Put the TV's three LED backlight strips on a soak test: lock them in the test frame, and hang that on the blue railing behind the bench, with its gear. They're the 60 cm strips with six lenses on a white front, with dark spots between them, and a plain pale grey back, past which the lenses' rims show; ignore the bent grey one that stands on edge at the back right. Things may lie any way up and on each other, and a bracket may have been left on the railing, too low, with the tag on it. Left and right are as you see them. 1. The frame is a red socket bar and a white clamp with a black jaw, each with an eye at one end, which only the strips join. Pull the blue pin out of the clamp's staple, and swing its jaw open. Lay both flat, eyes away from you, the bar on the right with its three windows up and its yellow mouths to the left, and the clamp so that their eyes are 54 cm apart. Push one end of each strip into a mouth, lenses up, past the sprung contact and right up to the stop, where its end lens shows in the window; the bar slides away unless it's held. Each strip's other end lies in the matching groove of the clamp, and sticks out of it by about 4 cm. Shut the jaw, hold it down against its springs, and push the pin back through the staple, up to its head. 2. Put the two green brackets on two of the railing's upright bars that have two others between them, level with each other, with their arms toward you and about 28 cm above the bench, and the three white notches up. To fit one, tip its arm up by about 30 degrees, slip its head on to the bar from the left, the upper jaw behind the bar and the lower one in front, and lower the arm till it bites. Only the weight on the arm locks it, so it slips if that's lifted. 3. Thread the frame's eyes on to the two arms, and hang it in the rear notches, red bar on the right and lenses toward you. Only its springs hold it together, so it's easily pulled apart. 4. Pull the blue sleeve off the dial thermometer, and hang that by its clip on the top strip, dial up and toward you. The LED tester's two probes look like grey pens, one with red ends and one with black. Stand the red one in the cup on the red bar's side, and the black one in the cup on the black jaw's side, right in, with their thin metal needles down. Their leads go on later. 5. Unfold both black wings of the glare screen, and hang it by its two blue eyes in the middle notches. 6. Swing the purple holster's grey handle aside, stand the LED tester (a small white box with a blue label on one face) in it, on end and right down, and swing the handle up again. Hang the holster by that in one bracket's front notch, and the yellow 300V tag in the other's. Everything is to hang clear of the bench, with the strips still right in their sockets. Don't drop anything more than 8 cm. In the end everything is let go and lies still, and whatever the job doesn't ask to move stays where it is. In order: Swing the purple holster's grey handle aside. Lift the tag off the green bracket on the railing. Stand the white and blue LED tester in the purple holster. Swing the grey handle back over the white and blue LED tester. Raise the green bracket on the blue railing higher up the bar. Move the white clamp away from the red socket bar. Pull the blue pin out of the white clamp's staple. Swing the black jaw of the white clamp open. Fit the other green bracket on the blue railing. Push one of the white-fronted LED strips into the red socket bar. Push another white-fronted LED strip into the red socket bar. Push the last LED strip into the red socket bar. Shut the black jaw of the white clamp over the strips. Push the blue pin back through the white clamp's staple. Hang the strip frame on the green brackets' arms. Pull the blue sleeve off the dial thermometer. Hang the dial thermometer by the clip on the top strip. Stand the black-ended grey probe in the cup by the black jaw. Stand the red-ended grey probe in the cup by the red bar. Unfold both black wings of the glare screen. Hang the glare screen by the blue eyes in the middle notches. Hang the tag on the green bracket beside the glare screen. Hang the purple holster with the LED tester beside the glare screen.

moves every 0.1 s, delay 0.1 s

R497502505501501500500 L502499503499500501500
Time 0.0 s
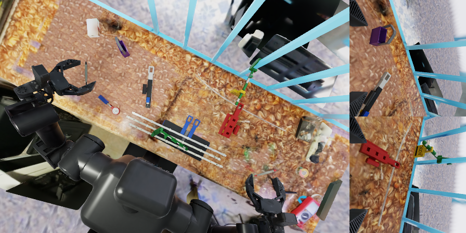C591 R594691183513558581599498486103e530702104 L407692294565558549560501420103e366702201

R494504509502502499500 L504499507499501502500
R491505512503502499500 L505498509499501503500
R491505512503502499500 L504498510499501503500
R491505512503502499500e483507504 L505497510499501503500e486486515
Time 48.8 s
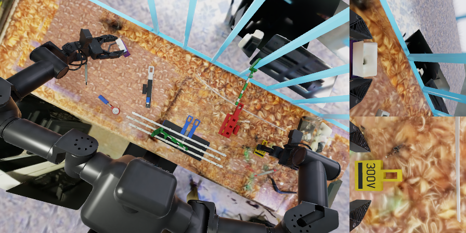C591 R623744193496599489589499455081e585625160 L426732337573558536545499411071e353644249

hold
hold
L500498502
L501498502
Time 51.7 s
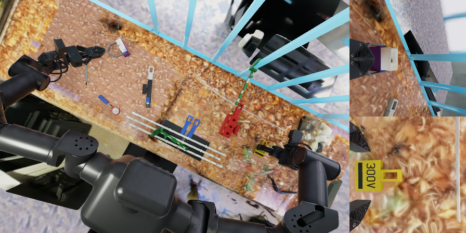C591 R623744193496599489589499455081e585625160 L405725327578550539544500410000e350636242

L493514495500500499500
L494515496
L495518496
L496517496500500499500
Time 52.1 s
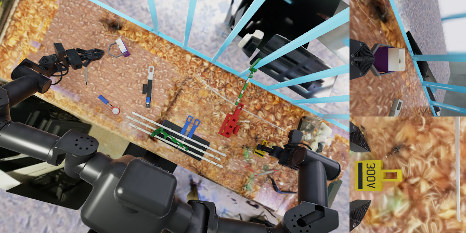C591 R623744193496599489589499455081e585625160 L403730326578548539545500410000e350640244

L496516496
L495518495
L495516496500501499500
L495515497
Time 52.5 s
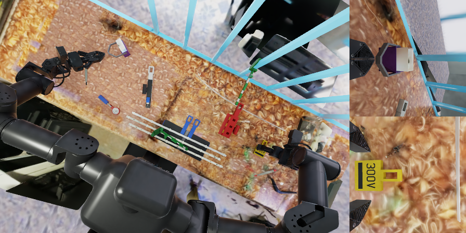C591 R623744193496599489589499455081e585625160 L401735325580546540544500410000e351646246

L500516498
L505515501
L507514502
L507514502
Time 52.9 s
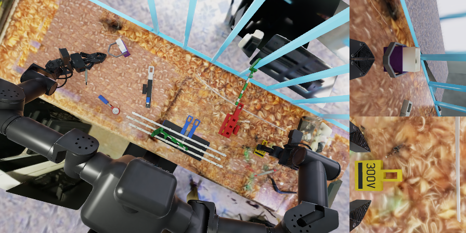C591 R623744193496599489589499455081e585625160 L402741326580546539544500410000e353651248

L507514502
L508514502500500499500
L506511501
L507500502
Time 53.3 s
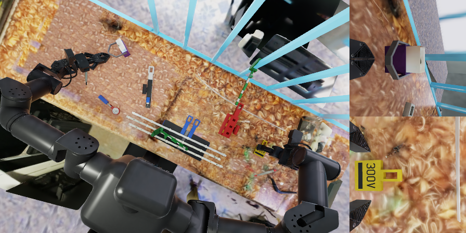C591 R623744193496599489589499455081e585625160 L405746327580545539544500410000e354654250

L509489504
L506479505500500501500
L502476503
L500475503499500504500
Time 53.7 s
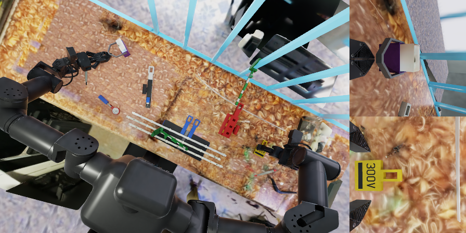C591 R623744193496599489589499455081e585625160 L407741328580546539544499410000e353651249

L502477502498500505500
L505474505498500506500
L507477504497500508500
L510476506498500508500e500471495
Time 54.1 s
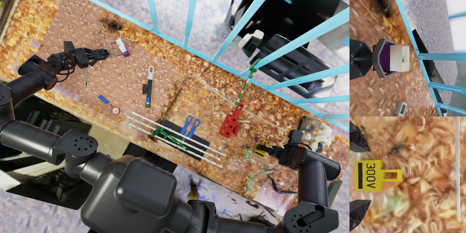C591 R623744193496599489589499455081e585625160 L409734328575554537544499410000e351641245

L511477507497500507500e502475497
L511484504495501508500
L513484505496501508500
L513486506498501506500
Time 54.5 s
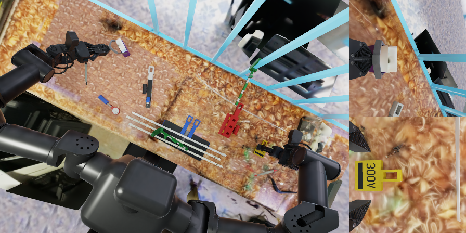C591 R623744193496599489589499455081e585625160 L413727331569565533545499410000e351633244

L510491505499500504500
L507495503499500503500
L506495502499500503500
L505496502
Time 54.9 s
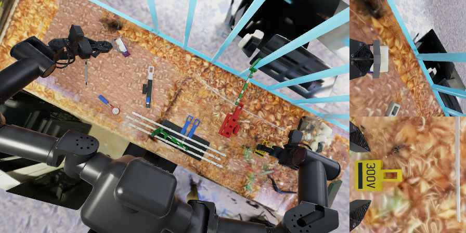C591 R623744193496599489589499455081e585625160 L416723333565569532545500411000e351631244

L505497502499501502500
L503498502
L504497502500500501500
L503499501499500502500
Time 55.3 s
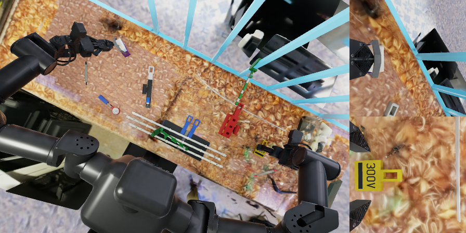C591 R623744193496599489589499455081e585625160 L418722334563571531544500410000e352631245

L504499501
L504499501500500501500
L502501500499500502500
L502500500
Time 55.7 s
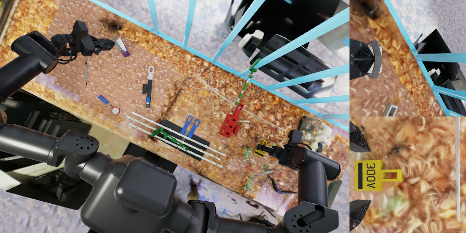C591 R623744193496599489589499455081e585625160 L419722334561573531545500411000e352631245

L503499500
L502500500
L502501500499500502500
L502500500
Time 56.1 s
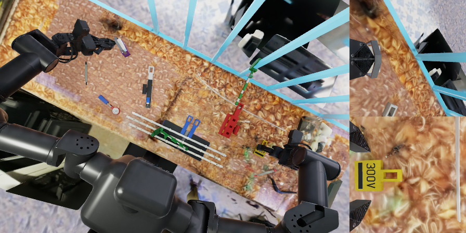C591 R623744193496599489589499455081e585625160 L420721335560574530545500411000e352632246

L503499500
L502500500
L502501500499500501500
L502501500
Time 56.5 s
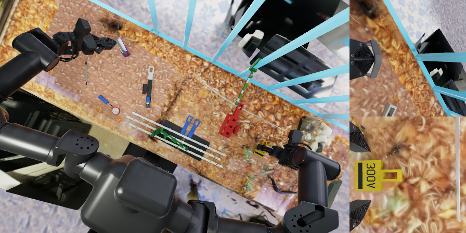C591 R623744193496599489589499455081e585625160 L421721335560575530545500411000e352632246

L502500501499501502500
hold
hold
hold
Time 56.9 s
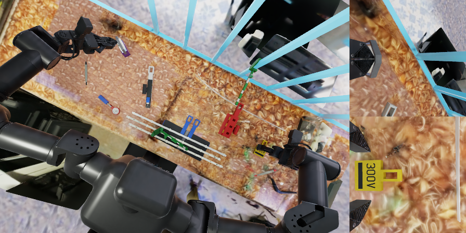C591 R623744193496599489589499455081e585625160 L422721335559576529544500410000e353633247

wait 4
R499494501
R497489503501500499500
R497486505 L500499499
R496485504502500500500 L499499499
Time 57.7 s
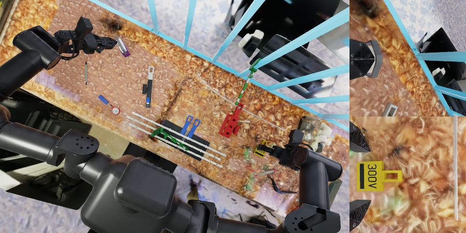C591 R622740194497599490589498455081e585623158 L421721335558576528544500410000e353633247

R498485504
R497485504502501499500
R497485504
R497487503 L500499499
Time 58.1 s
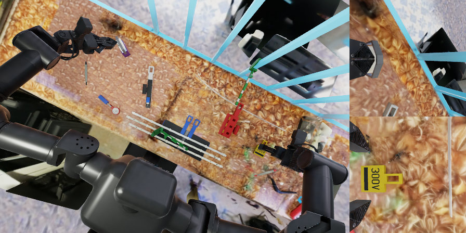C591 R621735195498600492589498454081e584621156 L421721335558576529544500410000e353633247

R497488505502499499500
R495488506503499499500 L499499499
R494487508503500499500
R494487508503500499500
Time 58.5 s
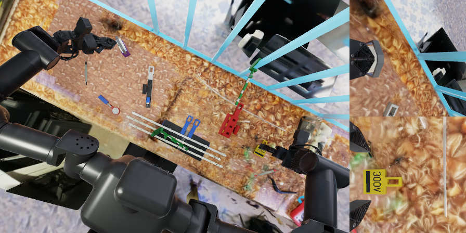C591 R620730198499600495589498454081e584618152 L421721335558576528544500410000e352632246

R494487507503500499500
R494487507503500499500 L500499500
R495487507503500499500
R495489506503500499500 L499499500
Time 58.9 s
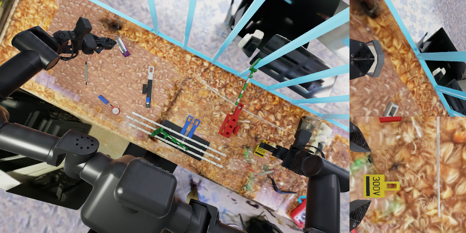C591 R618725201501600499589499454081e583616149 L421721335558576528544500410000e352632246

R494490507503500499471
R493490509503500498471 L499499500
R494489510504500498477
R493489510504499499492e500501487 L499499499
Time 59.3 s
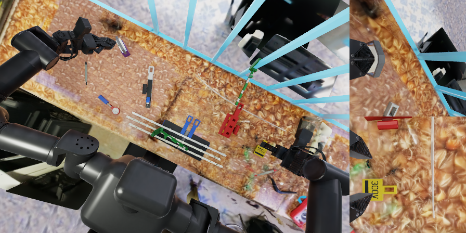C591 R616721203503600503589498454057e582615146 L420721335558576528544500410000e352632246

R493489509504499499500
R492489511504500499500
R493489511504500498500
R495490509504500498500 L499499500
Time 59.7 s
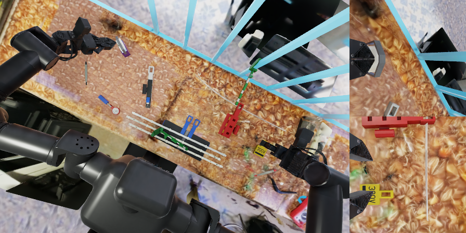C591 R613717207506599508589499454052e582615141 L420720334558576528544500410000e352631246

R493491509504500499480
R493491510504500498480
R493491511504499498485
R492491511504499498495 L499500500
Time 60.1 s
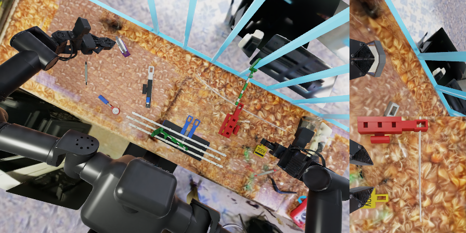C591 R611714211508599513589499454036e581615139 L420720334558576528544500410000e352631246

R492491511504500498500
R492491511504500499500 L499500499
R493491511504500499500 L499499499
R494492509504500498500
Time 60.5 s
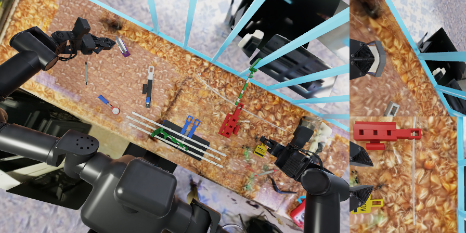C591 R608710215511598519589499454033e581615136 L419720334558576528544500410000e352631245

R493492509504500498500
R492492511504500498500 L499500500
R492492512505499498500
R491493511505499499500 L499500500
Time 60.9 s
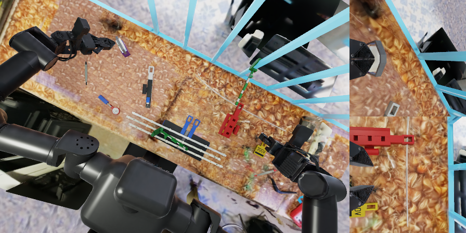C591 R605707219513596524589499455033e580615133 L419720334559576528544500410000e352631245

R492492511504500498500 L499499500
R492492512504500498500 L499499500
R492492512504500498500 L499500500
R493493510504500499500 L499500499
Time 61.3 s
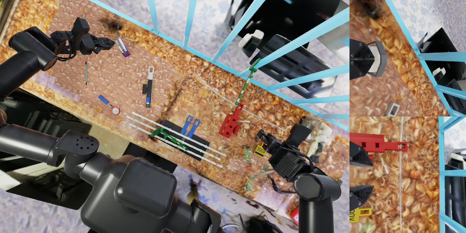C591 R603705223516594529589499454033e580616131 L419720334558576528544500410000e352630245

R492493511504499498500
R492493512505499498500
R491492513505499498500 L499500500
R492492512505500498500
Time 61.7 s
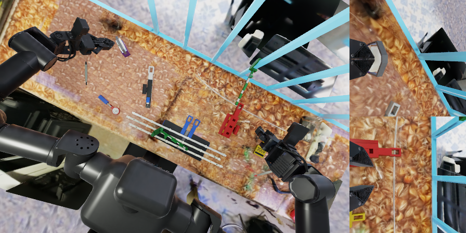C591 R600702228518592535589499455033e580617130 L419720334559576528544500410000e352630245

R491492512505500498500 L499499500
R491493513505500498500
R491493513504499498500 L499499500
R492494511504499498500
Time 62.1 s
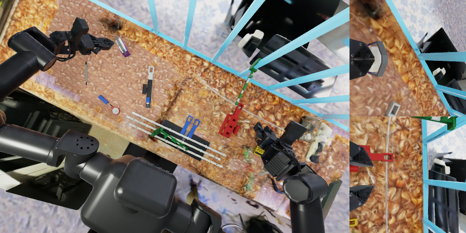C591 R597699232521589540589500454033e580618128 L418719334558576528544500410000e352630245

R492495510504500498500 L499500499
R491495512504500498500
R491494513504499498500 L499500500
R491496512504499498500 L499500500
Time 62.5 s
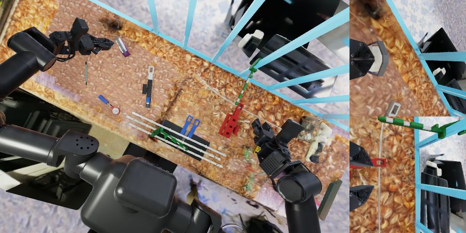C591 R594697237524586545589500455033e581619128 L418719333558576528544500410000e352630244

R492496512504500498500
R491496512504500498500 L498499500
R491496512504499498500
R492497510504499498500
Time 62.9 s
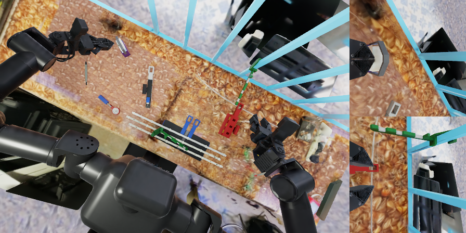C591 R591695242526582550589500455033e581619129 L418719333558576528544500410000e352629244

R492497510504500498500
R491498512504500498500 L499500500
R491498513504499498500
R491499512504499498500 L499500499
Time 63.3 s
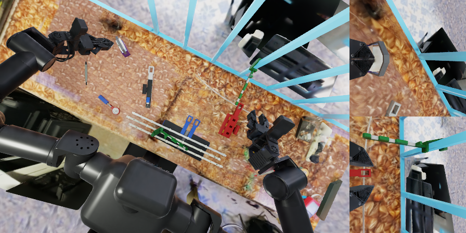C591 R588693247529578556589500455033e581619131 L418719333558576528544500410000e352629244

R491498512504500498500 L499499499
R491499512504500498500
R491498512504499498500 L499499500
R492499510503499498500
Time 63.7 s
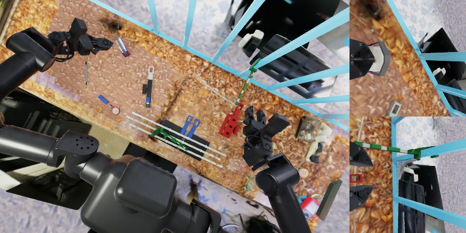C591 R585692252531573561589500455033e582619133 L417719333558576528544500410000e352629244

R492500511503499498500
R492502513503500498500 L499500500
R492503513504500498500
R491504513504499498500e503502512
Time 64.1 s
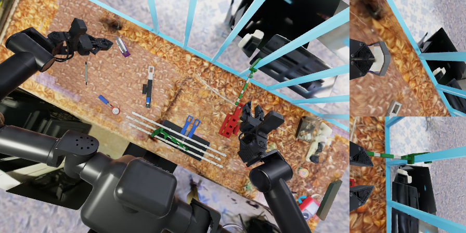C591 R583691257533569564589500455033e582618137 L417719333559576528544500410000e352629244

R491505512503499498500 L499500500
R491504512503499498500 L499499500
R491503512503500498500 L499499500
R492503511503500499500 L499500499
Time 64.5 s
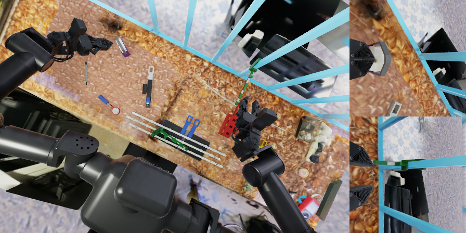C591 R581692262535564568589500455033e583618142 L417719333558576528544500410000e352628244

R494506509
R496508507501499499500 L499500499
R498507508502500499500
R499507507
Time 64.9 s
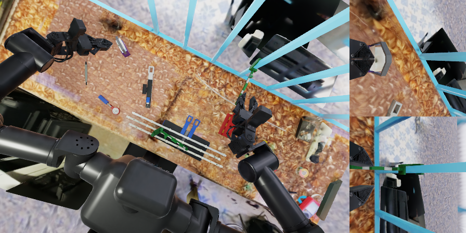C591 R579694266535561571589500455033e584618147 L416719333558576529544500410000e352628243

R499507506501500499500
R499505506
R498506504
R499504505501500500500
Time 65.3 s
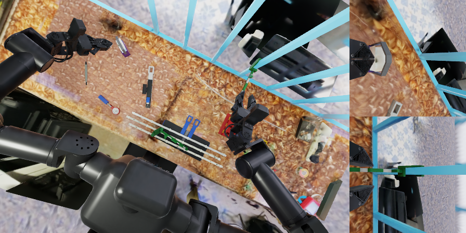C591 R578696269536560571589500455033e584618151 L416719333558576528544500410000e352628243

R499504504 L500499500
R500504504 L499499500
R499503504501500499500
R499502504
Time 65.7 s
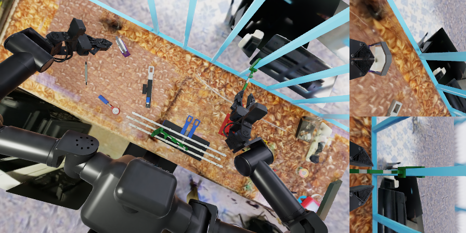C591 R579697270536559572589500455033e584619153 L416718333559576528544500410000e352628243

R499503502
R499502503
R499501503
R499502503
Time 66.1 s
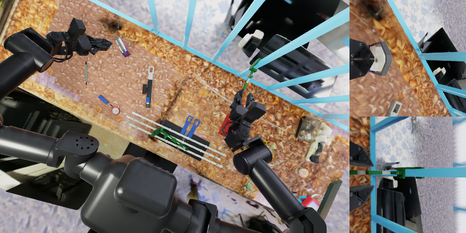C591 R578698271537559572589500455033e584619154 L416718333559576528544500410000e352628243

R500502502501500500500
R500502502e502505501
R500502502
R500502502
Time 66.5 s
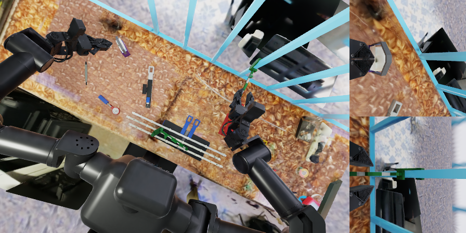C591 R578699272536558573589500455033e584620155 L416718333558576528544500410000e352628243

R500502502501500499500
R499502502
R499503502
R499502502
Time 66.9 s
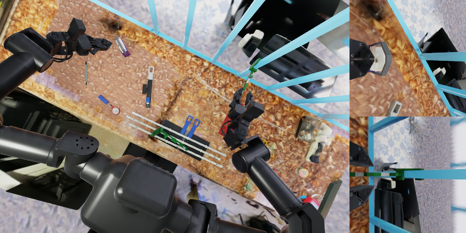C591 R578700272537557573589500455033e584621156 L416718333558576528544500410000e352628243

R500501502
hold
hold
hold
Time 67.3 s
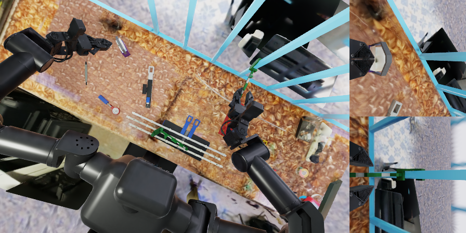C591 R578700273537557573589500455033e584621157 L416718333558576528544500410000e352628243

hold
R501502503
R502503505
R502504506
R502504505
R502505504
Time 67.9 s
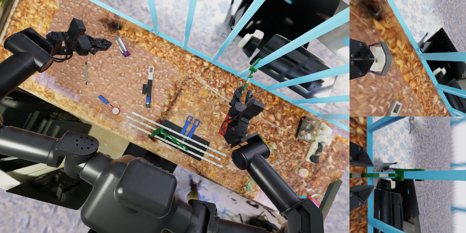C591 R579701275537557573589500455033e584621159 L416718333558576528544500410000e352628243

R502504504
R502503504
R502503504
R501503503
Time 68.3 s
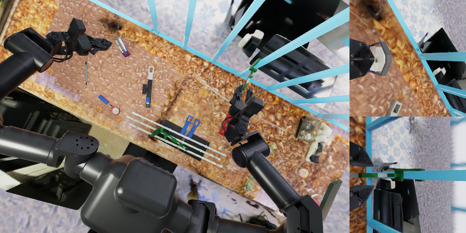C591 R580702276537557573589500455033e584622161 L416718333558576528544500410000e352628243

R501503502
R501502502
R501502502
R501502502
